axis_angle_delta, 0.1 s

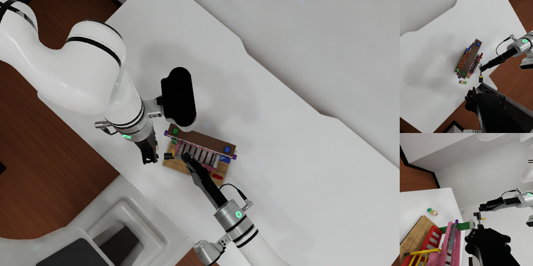R 313 24 231, 16 98 -14, 26 9 96, 5. L 277 87 257, -13 -16 -98, -62 -76 20, 27. Camera 319 -14 843, 9 9 -99, 68 -73 0

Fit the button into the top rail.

right position: -0.4 1.1 -0.3; rotation: 0.01 -0.88 0.48 4.2; gripper: 0.0
left position: 0.0 0.0 0.0; gripper: 2.8
